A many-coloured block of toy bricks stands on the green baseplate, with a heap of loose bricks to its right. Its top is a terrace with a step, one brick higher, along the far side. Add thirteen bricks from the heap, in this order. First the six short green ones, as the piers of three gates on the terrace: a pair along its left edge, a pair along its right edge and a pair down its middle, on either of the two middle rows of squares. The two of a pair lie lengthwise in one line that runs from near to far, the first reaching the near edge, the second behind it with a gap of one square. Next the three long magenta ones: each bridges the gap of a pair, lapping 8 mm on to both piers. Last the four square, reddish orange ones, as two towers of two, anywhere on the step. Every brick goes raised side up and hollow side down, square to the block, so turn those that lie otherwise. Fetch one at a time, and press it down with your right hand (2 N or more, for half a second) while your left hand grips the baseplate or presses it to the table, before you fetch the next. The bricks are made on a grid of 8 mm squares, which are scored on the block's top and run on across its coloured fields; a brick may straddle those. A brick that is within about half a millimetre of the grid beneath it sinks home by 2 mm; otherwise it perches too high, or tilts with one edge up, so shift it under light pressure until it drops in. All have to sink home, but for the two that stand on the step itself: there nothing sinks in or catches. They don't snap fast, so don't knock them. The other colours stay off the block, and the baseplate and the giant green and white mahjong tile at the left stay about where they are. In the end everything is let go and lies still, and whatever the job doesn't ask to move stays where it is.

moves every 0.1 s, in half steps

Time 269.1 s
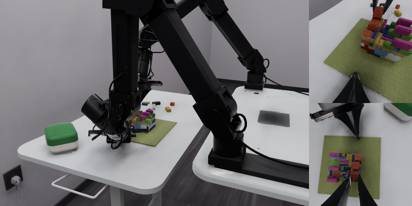C520 R481585476487586451406505535014 L473601452499558582600498503000

L496490504
L496490504
L496492504
L496492504
L498492504
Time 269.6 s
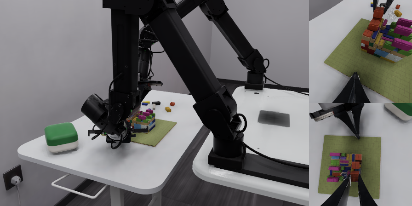C520 R481585476487587452406505535014 L473601452499558582600498503000

L498494504
L500494502
L500496502
hold
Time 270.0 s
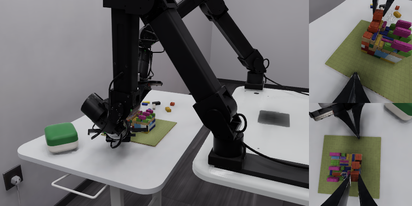C520 R482585476487587452406505535014 L473601453499557582600499503000

hold
hold
hold
R500498502 L500506500
R502496502 L500514500
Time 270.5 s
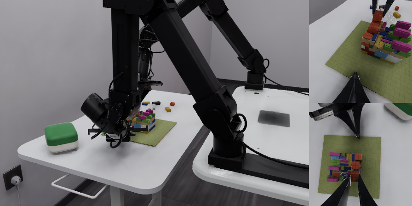C520 R482585476487587452406505535014 L472601453499556583600499502000

R500498502 L504518498498498498500
L506520494496498496500
R500500500 L505522490492496495500
L507528485487494493500
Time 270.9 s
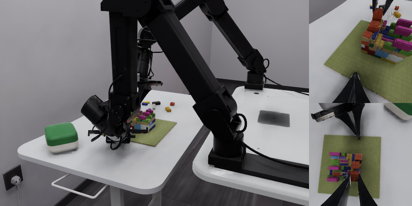C520 R482585476487587452406505535014 L472601453499555583600499502000

R504508502 L507528485487494493500
R506514506504500498500 L507526485487494493500
R513520509506500494500 L507526485488494495500
R517528513507500491500 L507526485488494495500
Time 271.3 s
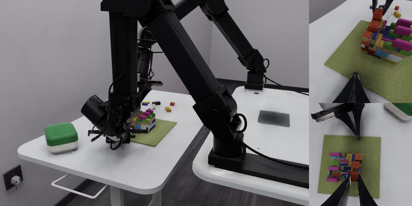C520 R482585476486587452406505535014 L472601453499555583600500502000

R515526511507500491500 L507526485487496493500
R515524511507500491500 L509526485487496493500
R515524511508500493500 L507524487490496495500
R515524511508502493500 L507524487490494495500
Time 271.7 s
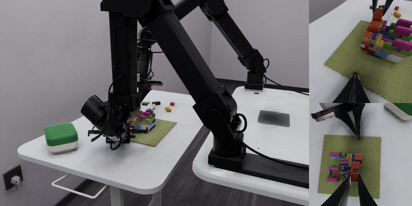C520 R482585476487587452406505535014 L472601453499555583600499502000

R515524511508502493500 L503514492494496496500
R515524511507502491500 L500504498496498500500
R509514507504500496500 L500498498
R502504504500500500500 L500492500498500500500
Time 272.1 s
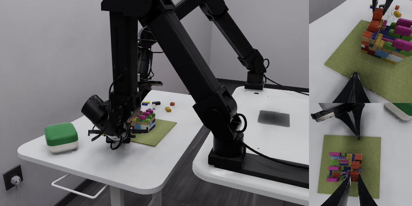C520 R482585476486587452406505535014 L473601453498556583600500502000

R500500500 L500492500
R498496498498500500500 L500490498
R500498498 L498490500
R498498496 L498492502
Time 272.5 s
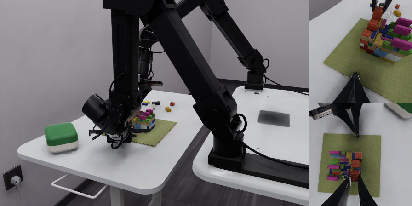C520 R482586477487587453406505535014 L473601452499558582600498503000

R498498496 L496492504
R498498494 L496490502
R500498494 L496490502
R498498494 L496492504
R498498496 L496492504
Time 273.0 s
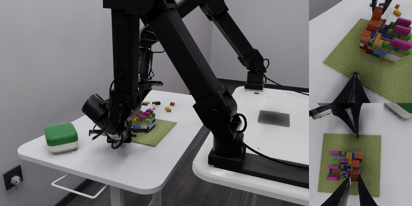C520 R482586477487587453406505535014 L473601452499558582600498503000

R498498496 L496492504
R498498496 L496494504
R498498498 L498494504
L500496502
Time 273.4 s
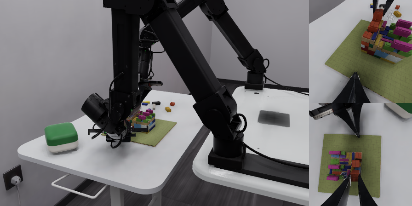C520 R482586477487587452406505535014 L473601453498557582600499503000

hold
hold
hold
hold
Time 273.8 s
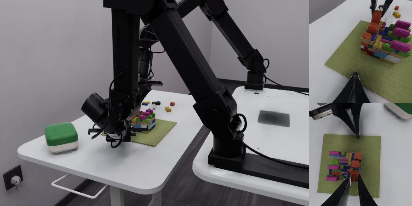C520 R482586477487587452406505535014 L473600453499557582600499502000

R500498498500500500514
R500498498500500500510
R500492500500500500506
R500488500
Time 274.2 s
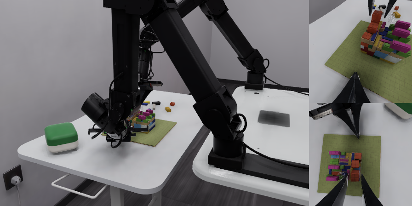C520 R482586477487587452406505535025 L473600453499557582600499502000

R500480500
R500474498
R504474506502500504500
R509474513504500506500
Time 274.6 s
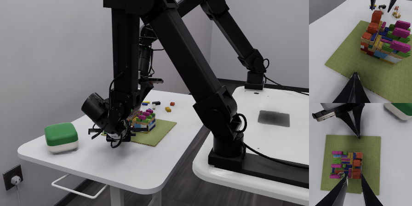C520 R483583477487587452406505535025 L473600453499557582600499502000

R525488540512500503500
R537504564518500501500
R552518589526500500500
R561526602530500500500
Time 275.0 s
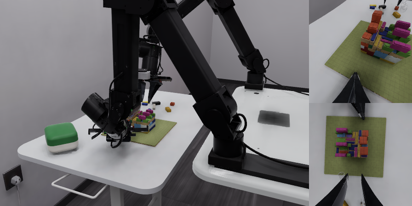C520 R492585489488592463407503536025 L473600453499557582600499502000

R564528606530500498500
R562528606530498496500
R564528608530498494500
R566530608530498492500
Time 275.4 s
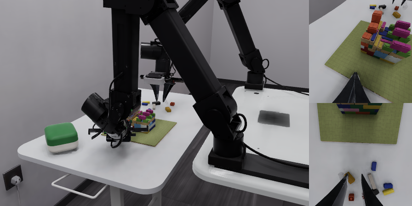C520 R505591509493598479407501536025 L473600453499557582600499502000

R561528600528498492500
R557526594526498494500
R541516571520498497500
R528510552516498497500
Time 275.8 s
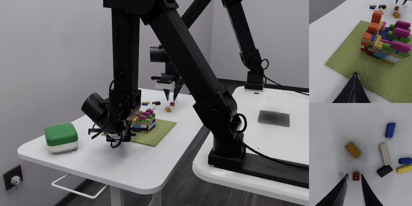C520 R515596525498600492407501537025 L473600453499557582600499502000

R512502527508498499500
R505498512
R500496506
R502496504
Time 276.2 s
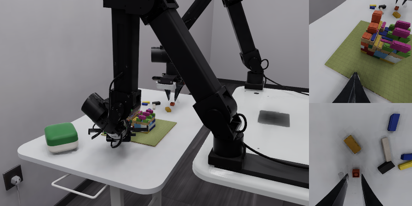C520 R516597527498600494407500536025 L473600453499557582600499502000

R502496504
R502496504
R502498504
hold
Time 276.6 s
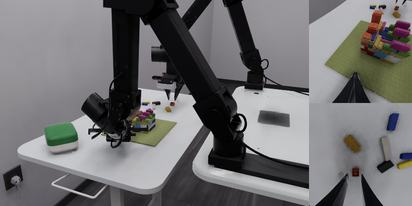C520 R516596527497600495407499536025 L473600453499557582600499502000

hold
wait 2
R500504500520500493500
R500508500537500485500
R502512500553502478500
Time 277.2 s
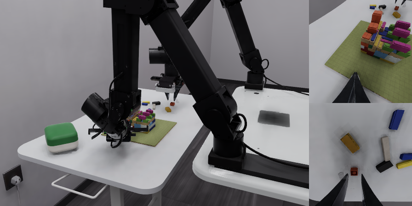C520 R515597527502599510406499534025 L473600453499557582600499502000

R508514503560506474500
R509510507555506478500
R511506507545506483500
R509508511525506490500
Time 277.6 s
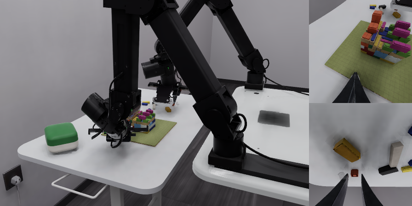C520 R516599527514591539406500535025 L473600453499557582600499502000

R509514515512504495500
R507514512
R505516510
R502512506
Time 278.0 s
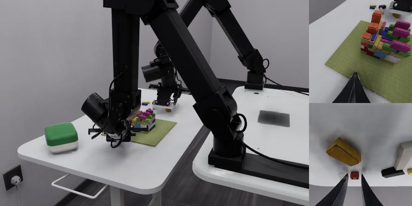C520 R517601528516590541407500537025 L473600453499557582600499502000

R502508506
R502504504
R504504504
R504504504
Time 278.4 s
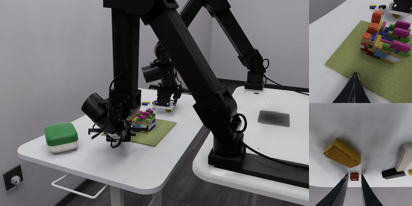C520 R517602529516590541407500537025 L473600453499557582600499502000

R502502502
hold
hold
hold
hold
